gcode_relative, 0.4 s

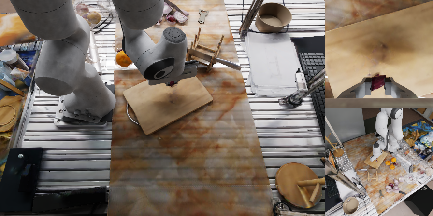R 72 -313 66, 0 0 -100, -22 98 0, 20. Camera -375 -280 827, 40 1 -92, 0 -100 -1

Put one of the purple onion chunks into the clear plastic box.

G91 G1 X9.5 Y10.8 Z12.0 A0.0 B0.0 C0.0 S19.3
